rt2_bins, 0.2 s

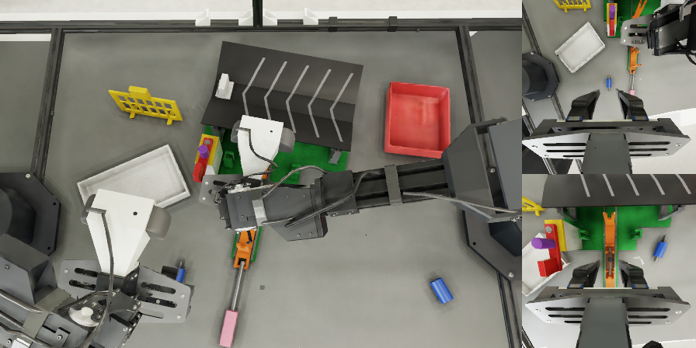R 43 13 62, 34 -5 -94, -20 -98 -2, 42. L -94 151 191, 35 -6 -93, -21 -98 -2, 43. Camera -146 -1 780, 30 0 -95, -1 -100 0

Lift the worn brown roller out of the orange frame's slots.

0 128 128 126 128 128 128 75 128 128 136 128 128 128 75
